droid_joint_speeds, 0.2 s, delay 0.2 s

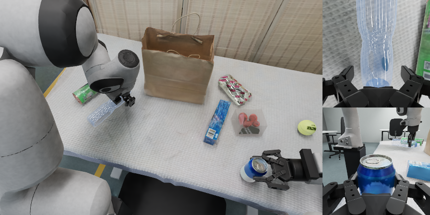R joints 59 -88 -119 -137 -27 101 -155, 288 -259 84, -19 97 -17, 98 19 0, 58. L joints 6 18 5 -143 62 163 111, 467 339 38, 13 31 -94, 38 86 34, 85. Camera -15 6 811, 52 15 -84, 28 -96 1

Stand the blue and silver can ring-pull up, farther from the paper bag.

[0.02, -0.02, -0.03, 0.03, -0.02, 0.00, -0.02, 0.32, -0.01, 0.09, 0.05, 0.05, 0.10, 0.05, -0.09, 0.00]
